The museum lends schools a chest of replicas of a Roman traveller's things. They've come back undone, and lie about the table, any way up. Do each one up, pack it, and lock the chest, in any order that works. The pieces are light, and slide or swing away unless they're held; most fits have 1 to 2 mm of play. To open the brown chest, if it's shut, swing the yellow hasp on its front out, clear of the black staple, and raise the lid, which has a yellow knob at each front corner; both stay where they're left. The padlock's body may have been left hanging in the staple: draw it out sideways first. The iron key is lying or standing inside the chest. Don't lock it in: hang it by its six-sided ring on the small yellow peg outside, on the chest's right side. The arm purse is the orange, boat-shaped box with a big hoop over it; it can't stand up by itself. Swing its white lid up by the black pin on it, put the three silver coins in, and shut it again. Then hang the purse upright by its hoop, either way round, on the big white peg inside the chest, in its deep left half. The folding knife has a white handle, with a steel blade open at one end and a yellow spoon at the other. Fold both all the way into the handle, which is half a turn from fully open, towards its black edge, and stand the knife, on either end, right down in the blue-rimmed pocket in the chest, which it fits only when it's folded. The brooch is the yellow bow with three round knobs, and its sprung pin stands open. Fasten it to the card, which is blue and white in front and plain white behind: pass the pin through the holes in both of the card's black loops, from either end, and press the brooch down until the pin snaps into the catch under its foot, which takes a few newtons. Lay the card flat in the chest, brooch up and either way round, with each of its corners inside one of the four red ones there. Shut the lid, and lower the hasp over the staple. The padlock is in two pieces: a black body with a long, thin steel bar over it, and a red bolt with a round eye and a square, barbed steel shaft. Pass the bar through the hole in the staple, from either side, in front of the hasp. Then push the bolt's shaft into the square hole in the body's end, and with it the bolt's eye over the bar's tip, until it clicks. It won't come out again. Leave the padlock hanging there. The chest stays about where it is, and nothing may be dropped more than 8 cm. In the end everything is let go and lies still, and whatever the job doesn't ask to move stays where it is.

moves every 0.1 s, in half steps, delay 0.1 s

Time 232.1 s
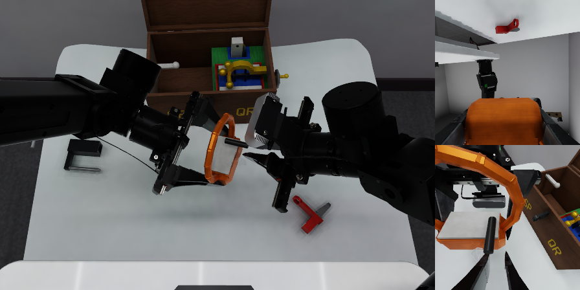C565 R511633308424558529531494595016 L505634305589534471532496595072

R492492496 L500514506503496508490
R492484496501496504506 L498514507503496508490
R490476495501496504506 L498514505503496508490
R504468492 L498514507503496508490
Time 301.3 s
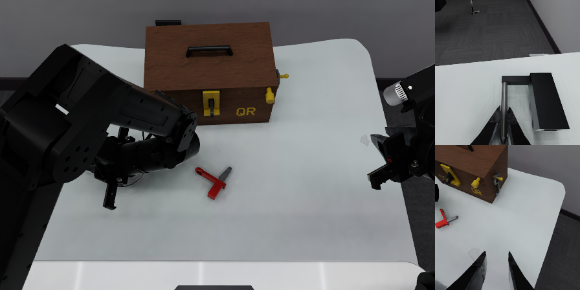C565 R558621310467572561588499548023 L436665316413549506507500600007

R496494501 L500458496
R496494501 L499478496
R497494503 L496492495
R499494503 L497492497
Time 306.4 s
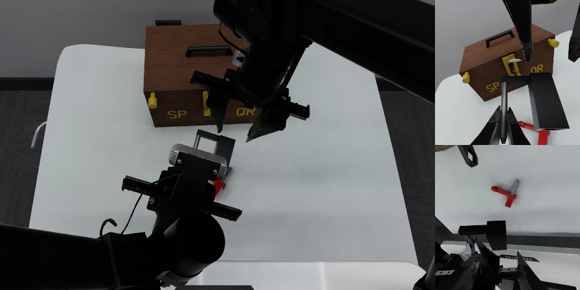C565 R505628313472592474595523479041 L491636309512531594594526480007

R501496497 L511490502501502491494
L511490502501502491494
L511490502503502490494
L512488504503502490494
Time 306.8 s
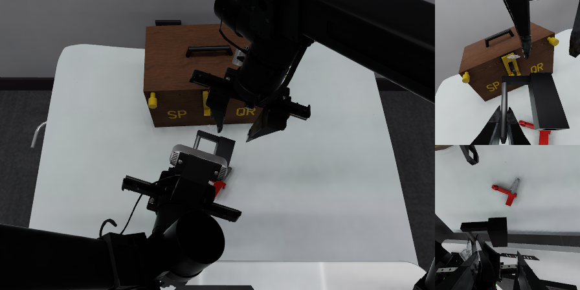C565 R505628313472592474595523479041 L491636309512531594594527479007

L512488504503502490494
L512490504503502490494
L512488504503502490494
L512488504503502490494
L512490504503502490494
L512490504503502490494
L512490504503502490494
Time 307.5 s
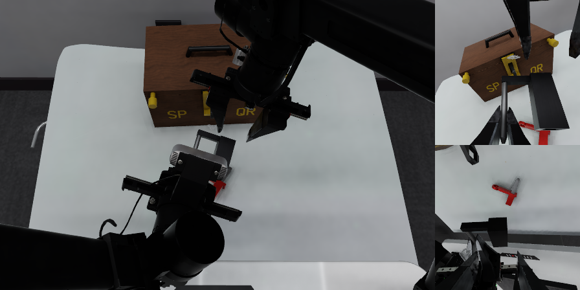C565 R505627313471592474595523478041 L491636309512531594594527479007

L511490502503502490494
L511490502501502491494
R492518496499498503500 L511490502501502491494
R488534492498498507500 L511490502501502491494
R485536493501498508500 L512488504502502489494
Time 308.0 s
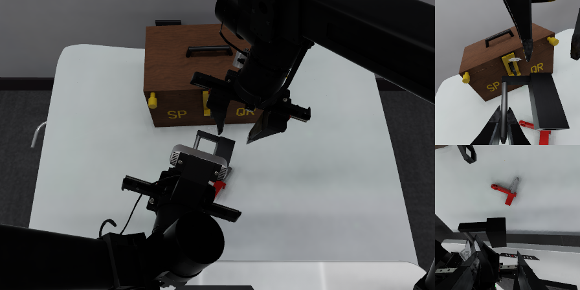C565 R505630311471591472595524478041 L491636309512532594594528479007

R482528496502498506500 L514488503502502489494
R482520498502498506500 L514488503502502489494
R486520497 L512488504502502489494
R491516499 L512488504502502489494
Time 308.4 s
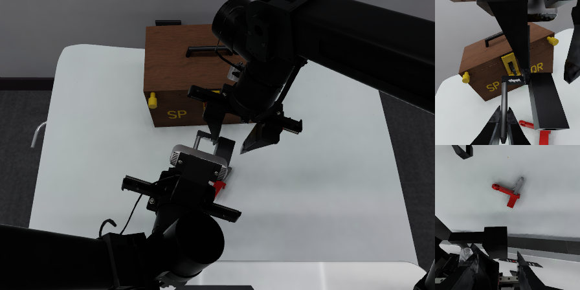C565 R503635310468591472594527479041 L491636309512532594594528479007

R491516499 L512488504502502489494
R490518497 L512488504502502489494
R492520496 L512488504502502489494
R490520497 L510490503504500492494
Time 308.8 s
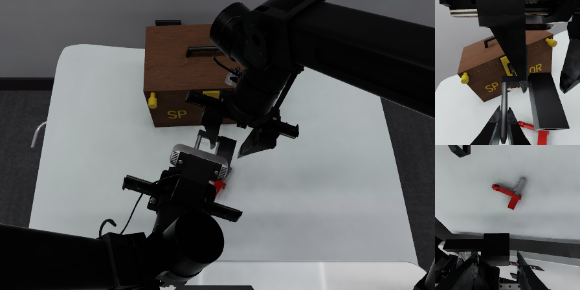C565 R502637310468591472594527479041 L492636309513531594594526478007

R493514498 L508490504502500493494
R494508500500500500472 L508492504502500493494
R496506501500500500472 L508492504502500495494
R496506501500500500484 L508492504502500493494
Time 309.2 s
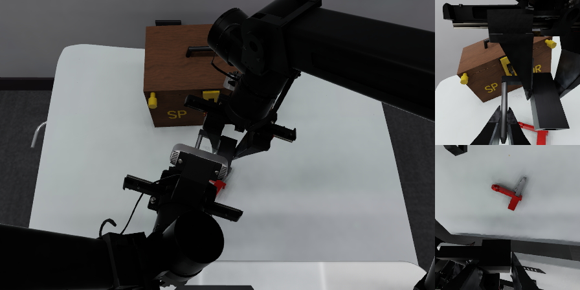C565 R502638309468591473594527479026 L492635309513531594594526478007

R496504501501500502489 L507492502502500493494
R496504501501500502489 L507492502502500493494
R496504501500500500489 L508492504502500493494
R496504501 L508492504504500492494
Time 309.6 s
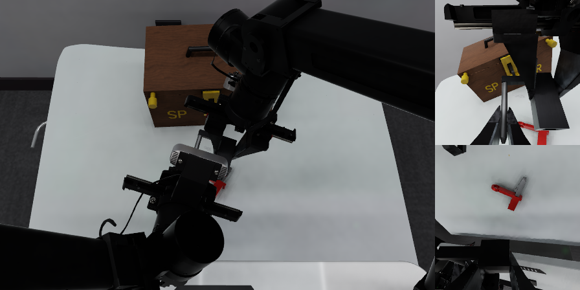C565 R502638309468590472594527479026 L491636309513531594594526478007

R496504501 L508492504504500492494
R496504501 L508490504502500493494
R496502501 L508490504502500493494
R496502501 L507490502502500493494
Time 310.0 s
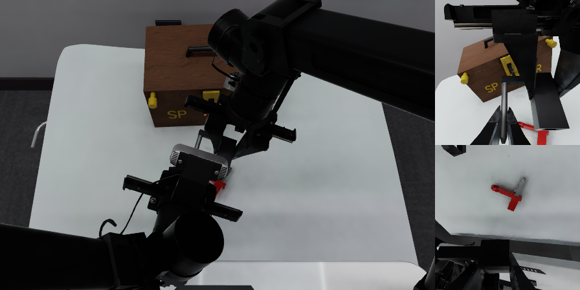C565 R502638309468591473594527479026 L491636309513531594594526478007

R496502501 L508490504502500493494
R498502501 L508490504502500493494
R498502501 L510492503502500493494
R496502501 L508490504502500493494
R496504501 L508490504502500493494
R498504501 L508492504502500493494
L510492503502500493494
R498502501 L510490503502500493494
R496502501 L508490504502500493518
R496502501 L508492504504500492518
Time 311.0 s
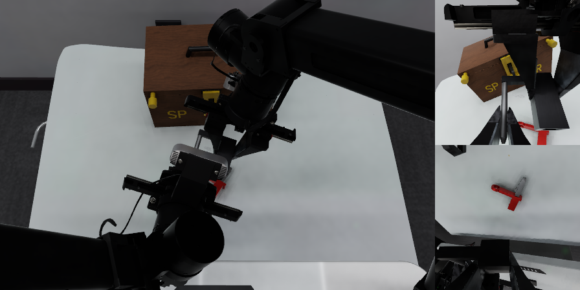C565 R502638309468591472594527479026 L492635309513531594594526478010

R498502501 L507492502502502493513
L505494502
L504498500
L504500500
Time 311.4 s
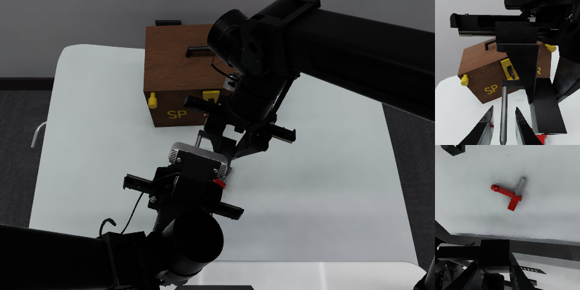C565 R501639309468591472594527479026 L492634310513530594595524479023

L506500500
L501492474
L497484446
L493484434494502500509
L490490438484502502509
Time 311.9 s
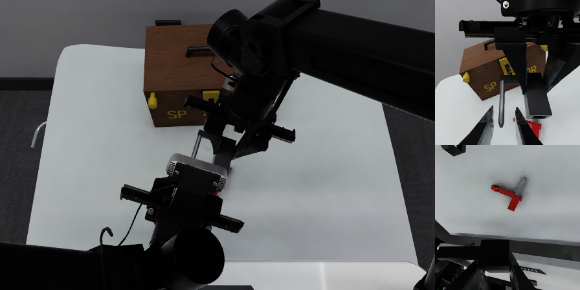C565 R501639309468591472594527479026 L492632301516531594594523476027

R525494510 L496508459476502505505
R554484520502500499490 L501522478472504506500
R566480523 L506530487472506504500
R570476517503498497490 L509530495473508502500
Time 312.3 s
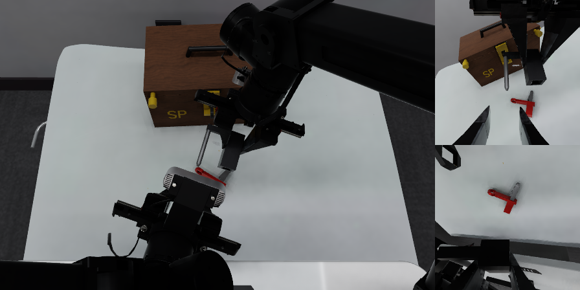C565 R509637313467591474594527477026 L491634296516545588593523471031

R572478510 L513534500473508502500
R571478508 L516532503474508503500
R572480503 L517534505474508503500
R573478501 L517538505472510504500
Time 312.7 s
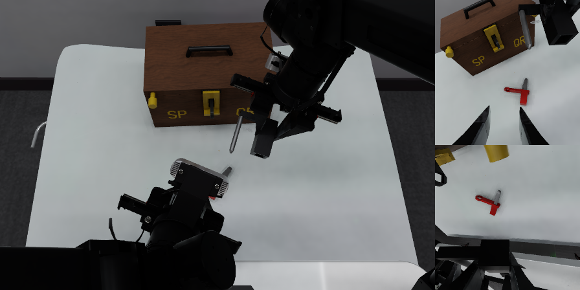C565 R521633316468591475594527478026 L492639297517559579592519465031

R570478498 L517536505474510503500
R570478493 L519536506474510503500
R572476488 L520540508472510504500
R570476487 L517538506474510503500
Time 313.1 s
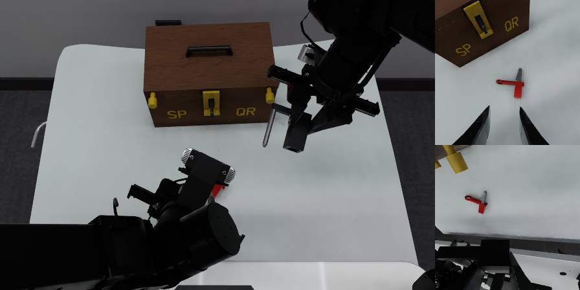C565 R534629316468591475594527478026 L494646299518572567590515459031

R570476483 L517540506474510503500
R569478479 L518540508474510503500
R564478476 L517538506475510503500
R540486481 L513524501484508502500
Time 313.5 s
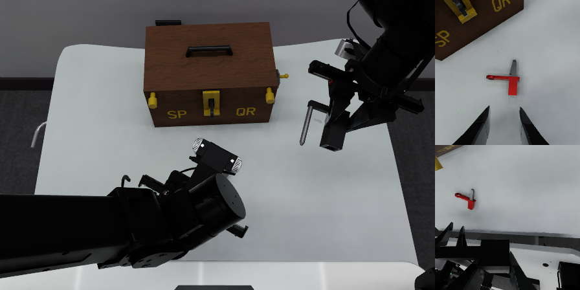C565 R547625315468592476594527478026 L496653301518583554588511453031

R531488480 L514522503485508501500
R531488480 L513524506487506500500
R533486479496498500490 L513526506487506500500
R527490480 L512520504489506500500
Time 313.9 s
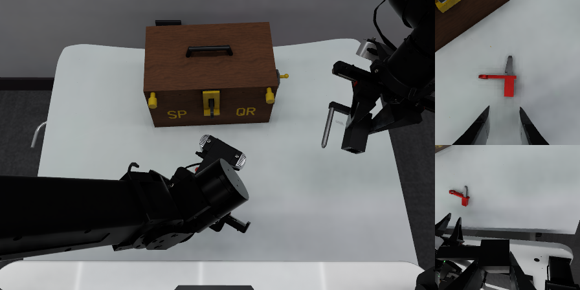C565 R552623312468591475594527479026 L497657302517587546587509451031

R519492482 L512516504491506499500
R518492485 L510514503491506499500
R516492486 L510514503493504498500
R518492485 L510512503493504498500
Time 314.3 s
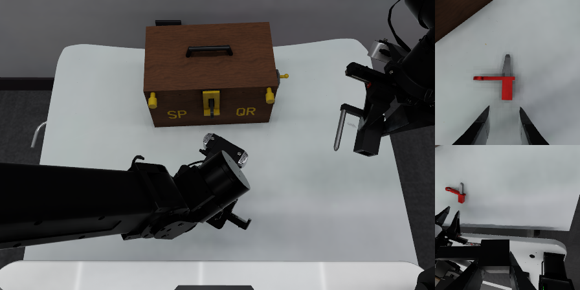C565 R555621311468591474594527479026 L498660303518589542586507449031

R518494485496498501490 L510514503493504498500
R513494484 L510510503493504498500
R506496487 L508506499
R503498490 L508502499
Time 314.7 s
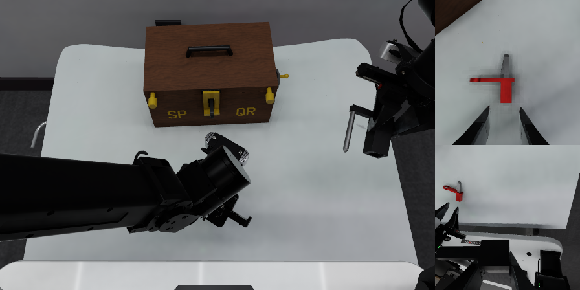C565 R557620310468591474594527479026 L498661303518590539586505449031

R501498491 L506502500
R501498491 L506502500
R501498491 L506502500
R501498491 L508502499
R501498491 L508502499
R502498493 L506502500
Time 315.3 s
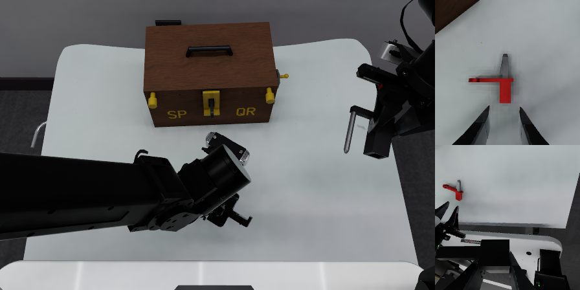C565 R557620310468591473594527480026 L498661303518591539585505448031

R500500496 L504502499
R501500497 L504502500
L504502500
L504502500
L504502500
L506502500
L504500500
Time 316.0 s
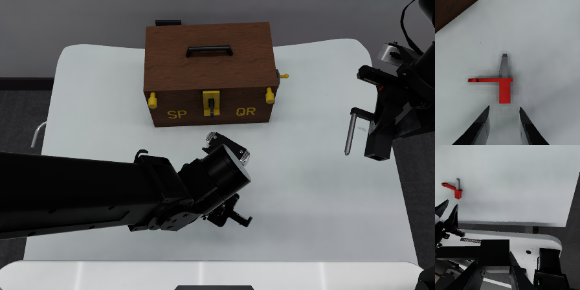C565 R557620309468591473594527480026 L499662303518591538585505448031

hold
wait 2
L507522512
L509544524497500499500
L511548524
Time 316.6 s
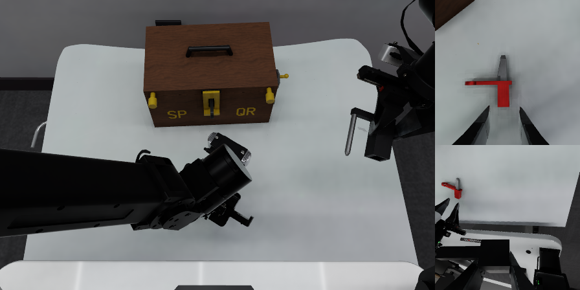C565 R557620309468591473594527480026 L499666305518591537585504447031

L512538521
L510520511501502497476
L506508504502502499476
L503500501502500499487
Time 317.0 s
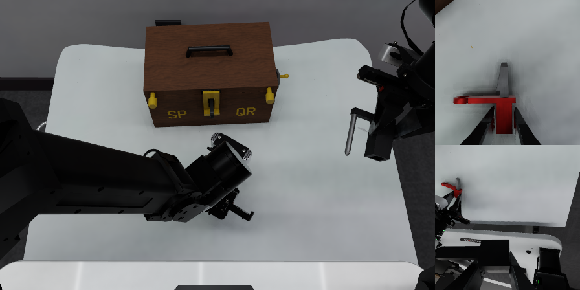C565 R557620309468591473594527480026 L500671307519591537585504447016

L502500499500500500492
L502500499500500500492
L500500500500500500492
L502478499
L500454500
L502438499
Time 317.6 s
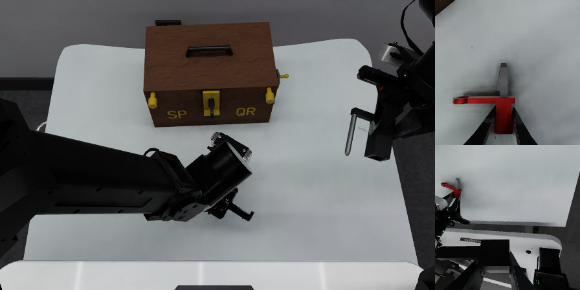C565 R557620309468591473594527480026 L500668307518591536585504447016

L502436499
L499464496
L497486497
L497498497
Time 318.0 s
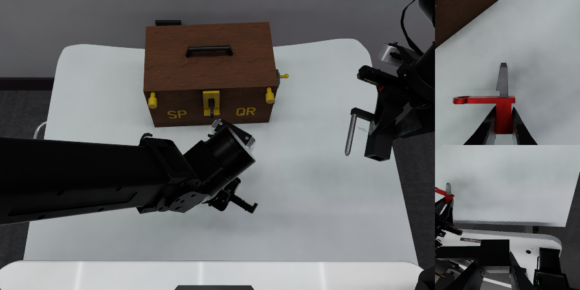C565 R557620309468591473594527480026 L501660308519591537585504447016

hold
hold
hold
hold
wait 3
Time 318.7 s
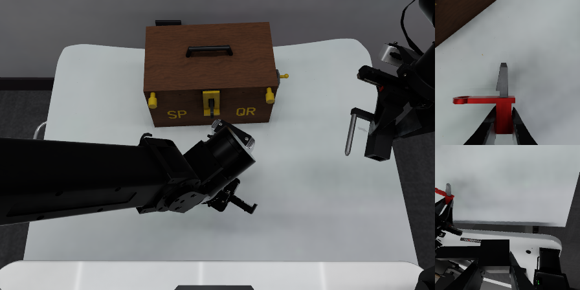C565 R557620309468591473594527480026 L501660307519591536585504447016

hold
R496506472502510506490 L495484504510510503490
R494512443505520509490 L490470508518520504490
R491508448505522509490 L492470512518522504490
R480518475509528512490 L485478518523526504490
R471532490510534515490 L474486522525532506490
